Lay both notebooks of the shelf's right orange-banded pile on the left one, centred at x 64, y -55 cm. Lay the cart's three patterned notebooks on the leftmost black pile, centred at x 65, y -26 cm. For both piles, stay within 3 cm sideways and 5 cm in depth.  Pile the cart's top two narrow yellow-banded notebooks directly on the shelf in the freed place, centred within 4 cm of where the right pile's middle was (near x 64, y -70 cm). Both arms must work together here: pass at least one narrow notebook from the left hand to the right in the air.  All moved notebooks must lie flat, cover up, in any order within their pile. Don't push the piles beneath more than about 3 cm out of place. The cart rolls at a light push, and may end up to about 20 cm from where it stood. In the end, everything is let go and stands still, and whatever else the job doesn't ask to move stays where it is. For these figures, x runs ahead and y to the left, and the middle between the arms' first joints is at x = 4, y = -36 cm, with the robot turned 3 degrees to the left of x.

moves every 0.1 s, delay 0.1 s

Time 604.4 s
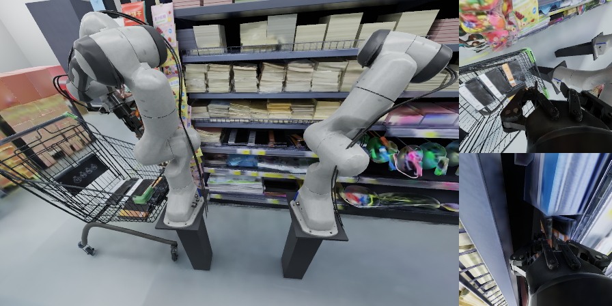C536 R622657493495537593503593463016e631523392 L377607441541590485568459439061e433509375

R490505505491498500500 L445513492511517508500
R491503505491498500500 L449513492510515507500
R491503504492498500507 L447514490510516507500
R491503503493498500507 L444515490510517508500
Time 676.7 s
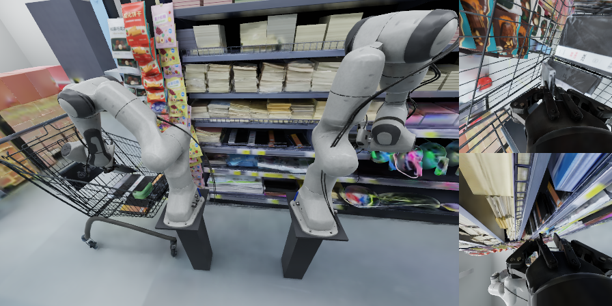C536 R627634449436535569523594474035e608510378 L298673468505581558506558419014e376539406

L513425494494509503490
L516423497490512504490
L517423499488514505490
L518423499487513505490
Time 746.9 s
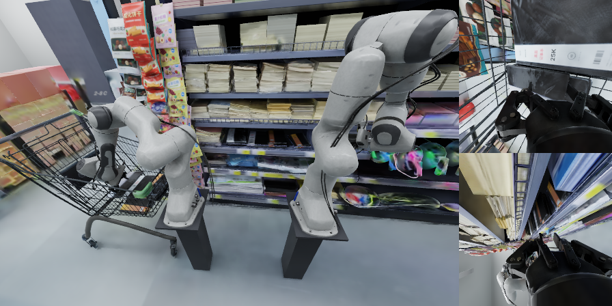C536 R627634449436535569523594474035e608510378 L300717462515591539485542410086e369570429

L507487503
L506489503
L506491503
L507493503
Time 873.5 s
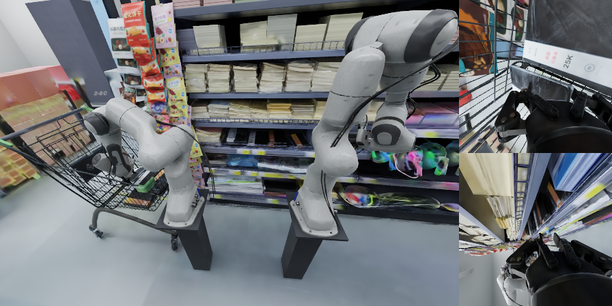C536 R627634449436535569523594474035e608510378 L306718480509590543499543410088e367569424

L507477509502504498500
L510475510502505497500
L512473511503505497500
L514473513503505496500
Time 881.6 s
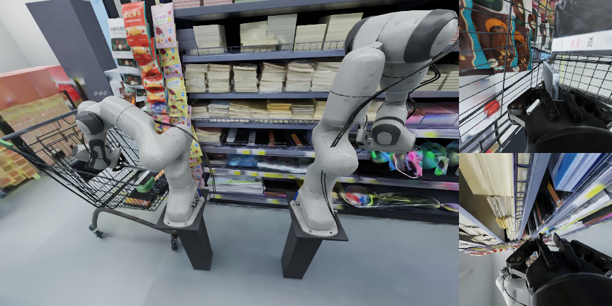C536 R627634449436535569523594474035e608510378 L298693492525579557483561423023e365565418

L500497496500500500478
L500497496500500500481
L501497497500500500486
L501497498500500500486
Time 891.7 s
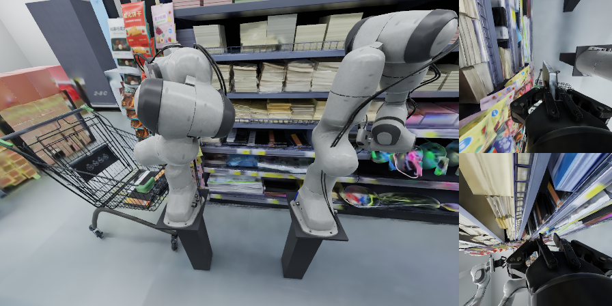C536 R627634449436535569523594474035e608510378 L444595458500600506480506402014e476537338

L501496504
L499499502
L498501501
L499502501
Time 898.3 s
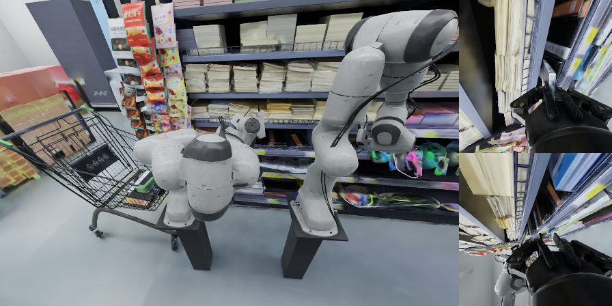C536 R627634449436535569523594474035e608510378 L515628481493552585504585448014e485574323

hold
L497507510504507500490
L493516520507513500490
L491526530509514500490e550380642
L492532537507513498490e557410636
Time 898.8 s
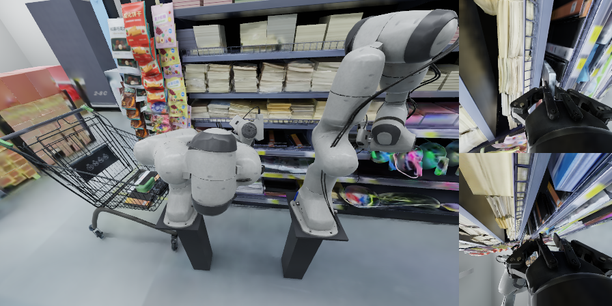C536 R627634449436535569523594474035e608510378 L513631485498543590495590457014e491568332

L502528537505512494490e551453609
L512526534504510490490e541501571
L512527527504506490490e531537535
L511526521506503493490
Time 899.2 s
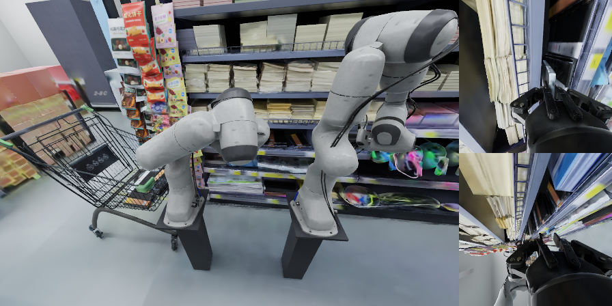C536 R627634449436535569523594474035e608510378 L512638497506539592493592462014e505559355

L513519518509502495490
L516513519510503496490
L514512520508503497490
L513512520506502497490
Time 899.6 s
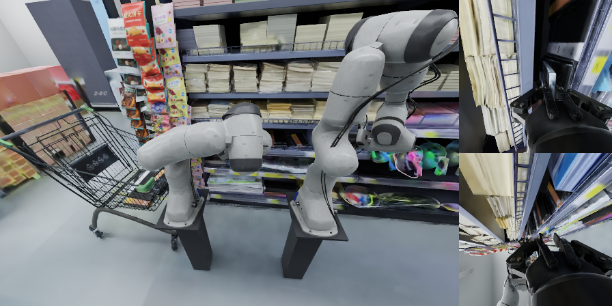C536 R627634449436535569523594474035e608510378 L513644501507533594495594467014e511572357

L511512518504502497490
L510513516502501497490
L510514514500501497514
L509516512498501497506
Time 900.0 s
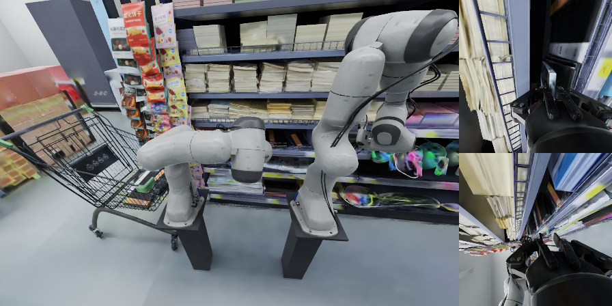C536 R627634449436535569523594474035e608510378 L514646505508530595495595470018e513580359

L509518510496501497509
L508517509496501497500
L509513508497501497500
L509511507497501497500
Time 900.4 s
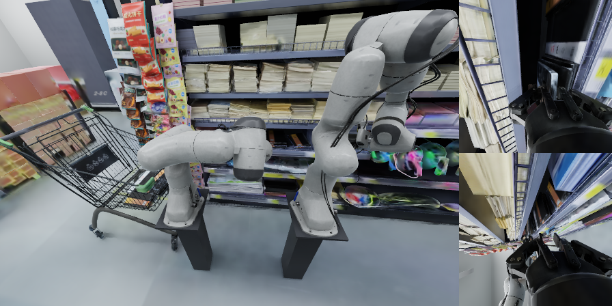C536 R627634449436535569523594474035e608510378 L514650507507534594494594467023e514581361

L509508499498501496500
L508505492499501496500
L507503486499501496500
L506501481499501496500e495491489
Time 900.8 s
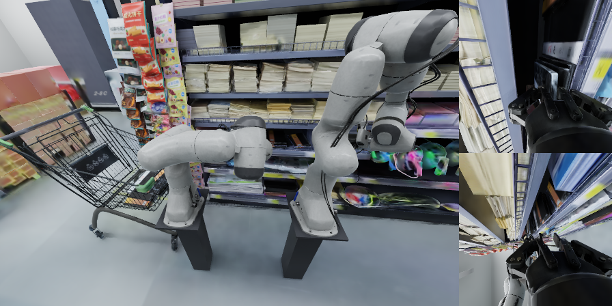C536 R627634449436535569523594474035e608510378 L515653506508535593494593465024e514581362

L505500477499501497500e494487486
L504500475499500497500
L504499476498501498500
L504498481498500498500e494481491
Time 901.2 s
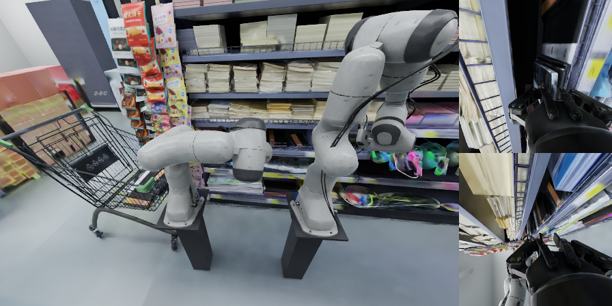C536 R627634449436535569523594474035e608510378 L515653502509535593495594465023e513581360

L503497483497500498500
L503497485497500498500
L504496484497500498500
L504496483497500498500
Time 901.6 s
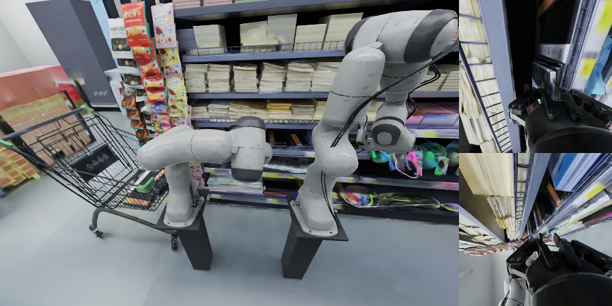C536 R627634449436535569523594474035e608510378 L514654499508536593494593464023e512578358

L504496484497500498500
L503497486498500498500
L502497489
L502497491
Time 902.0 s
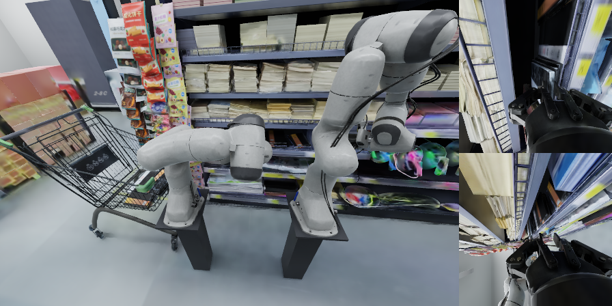C536 R627634449436535569523594474035e608510378 L515654497509537592494593463023e512577357

L502497492
L503497493
L503498494
L501499495
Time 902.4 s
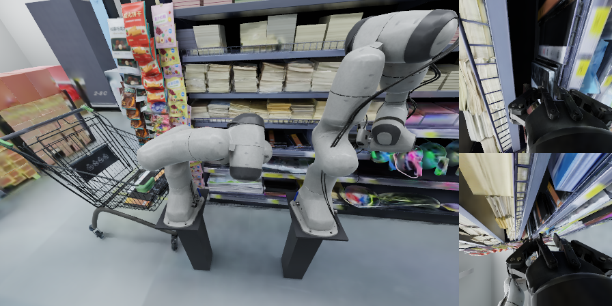C536 R627634449436535569523594474035e608510378 L515653496510537592495593463023e511576356

L499500498
L498501500
L498501501
L498501502
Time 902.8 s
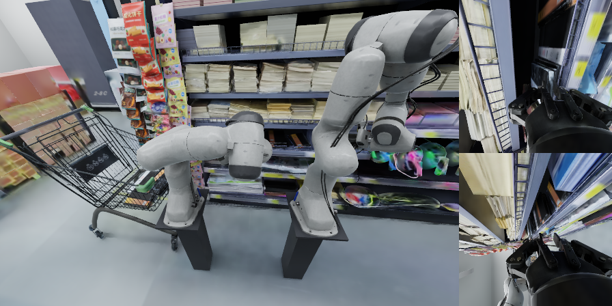C536 R627634449436535569523594474035e608510378 L516653495510538592496593462023e511574355

L498501502
L498501502
L498501502
L499501502
L499501502
L499501502
L500501502
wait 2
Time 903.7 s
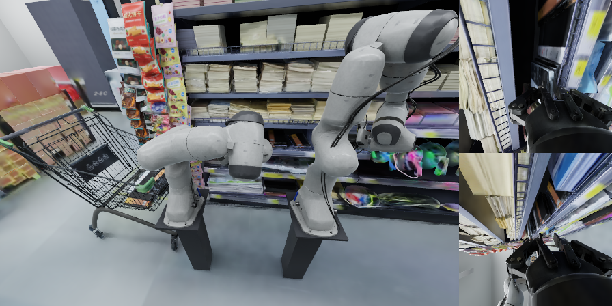C536 R627634449436535569523594474035e608510378 L515653495509538592496592462023e511574355

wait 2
L495501499500499500500
L489503497499497500500
L481503497499496500500
L474502497499495500500
L473502499499495500500
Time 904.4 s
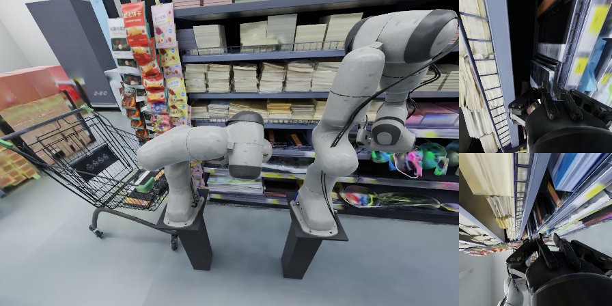C536 R627634449436535569523594474035e608510378 L510653496505539592496592461023e511574356

L475502501499496499500
L482502503499497498500
L488502505499498498500
L495502507
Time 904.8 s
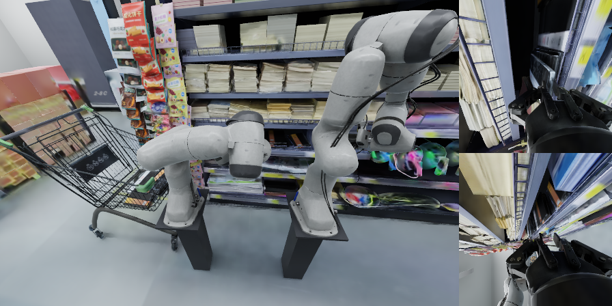C536 R627634449436535569523594474035e608510378 L505653497502539592496592461023e511574357

L500502508500500497500
L503502510500501497500
L505502512501502497500
L506501514501502497500
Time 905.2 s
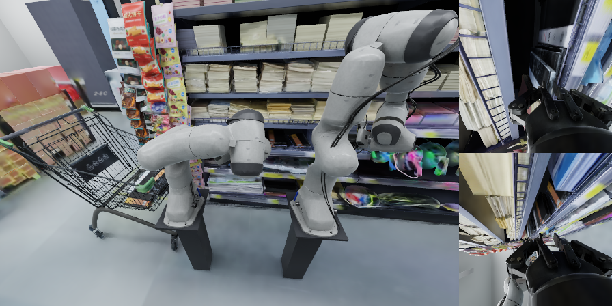C536 R627634449436535569523594474035e608510378 L504654499501540592497592460023e512574359

L505499515502502498500e506511511
L505499513502502498500
L505499512502502498500
L505499512502502498500
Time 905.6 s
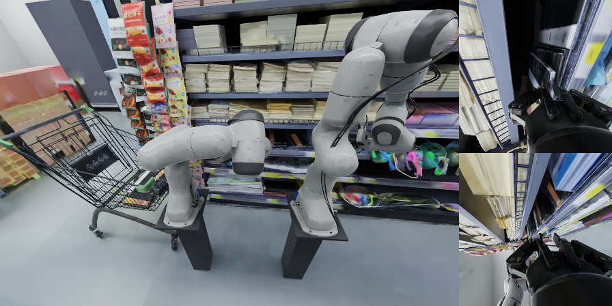C536 R627634449436535569523594474035e608510378 L505654502501539592497592461023e513575361

L505499511502502497500
L505499512502502497500
L504499512502502497500
L504499510502502498500
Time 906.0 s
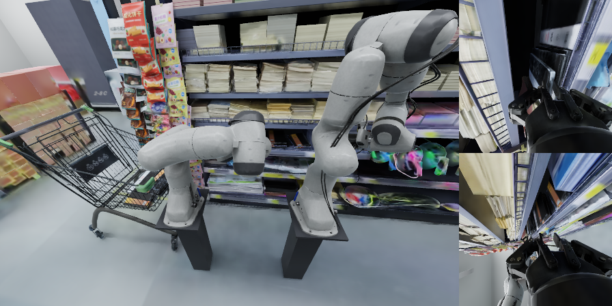C536 R627634449436535569523594474035e608510378 L505654504501539592497592461023e514576362

L504500508502501498500e503508508
L503501506e503506507
L503501505
L502501504
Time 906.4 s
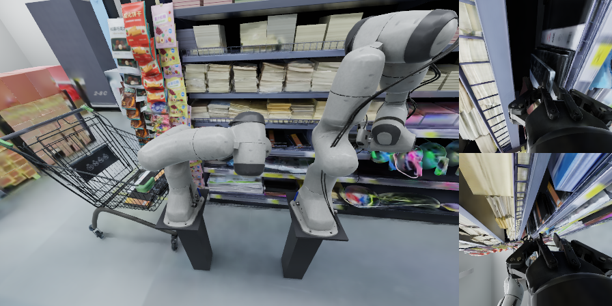C536 R627634449436535569523594474035e608510378 L506653505501538592498592462023e514577363

L502502503
L502502502
L502502502
L501502501
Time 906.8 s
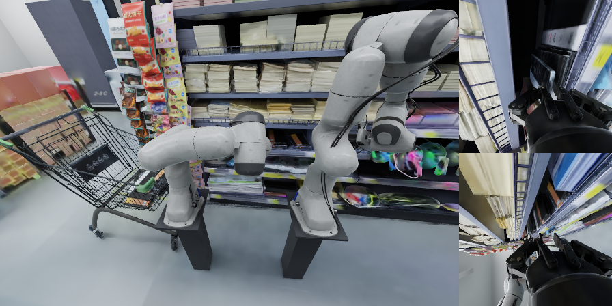C536 R627634449436535569523594474035e608510378 L506653506502537593499593463023e514578364

L501502500
L502502500
L502502500
L502502500
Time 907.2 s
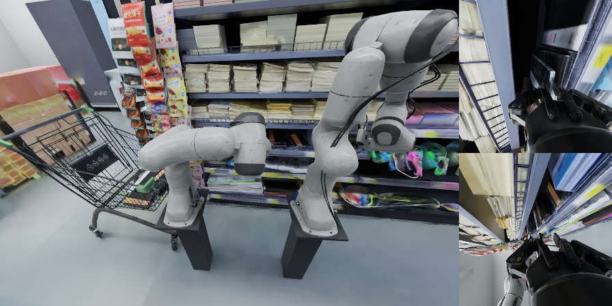C536 R627634449436535569523594474035e608510378 L506653506502537593498593463023e514577362

L501502500
L501502499
L501502499
L501502499
L502500489498501499500
L503498478
L505490467495500499500
L508482456493499499500e475450462
L508468451490496499508e463432450
L503458450487492501508
L501451449484488501514
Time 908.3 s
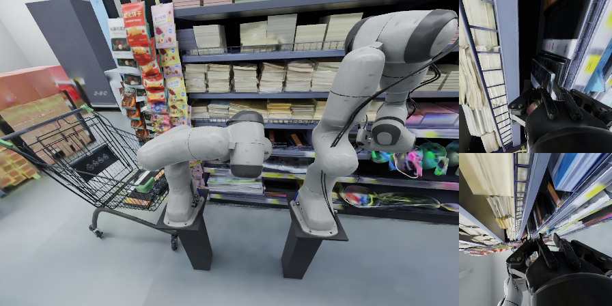C536 R627634449436535569523594474035e608510378 L513644497502540592501592460033e505570349

L499451446483486501508
L498463442483486501516
L496475443484487501509
L492482450488489501507
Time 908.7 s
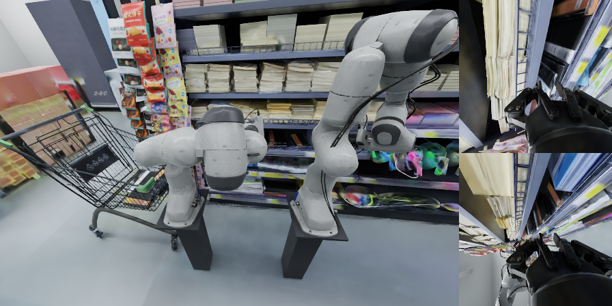C536 R627634449436535569523594474035e608510378 L519633482493553585507585448050e490563331

L486487467492491502500e462518461
L484491475495492502511e471520470
L484495479495492502511
L487496479495494502508
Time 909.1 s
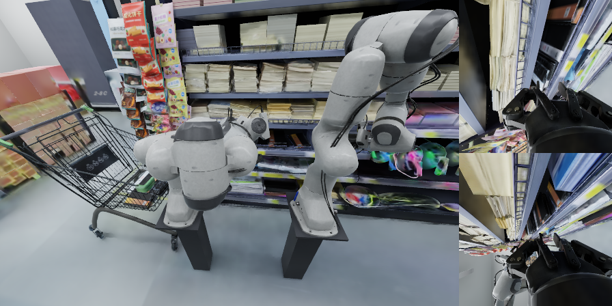C536 R627634449436535569523594474035e608510378 L519630475489556582510583445060e481565322

L489497478495494501500
L489498479495495501500e478510483
L487499480495495500500
L486499481496495500500
